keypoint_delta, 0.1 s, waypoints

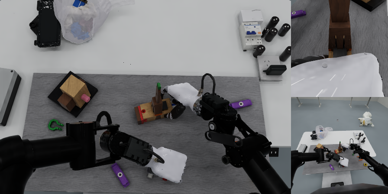R 59 910 315, -74 65 -19, -23 1 97, 50, tips -57 106 187, -62 177 204, -63 120 151, -83 124 141, -103 129 132. L 61 907 95, -8 96 -28, 96 0 -28, 12, tips 37 119 187, 39 169 197, 43 127 147, 64 131 139, 85 135 132. Camera 977, 0 93 36, 100 0 0

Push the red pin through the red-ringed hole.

R501500499487501550510499454t500500500i500500500m500500500 L469491516497501504519501492t500500500m500500500
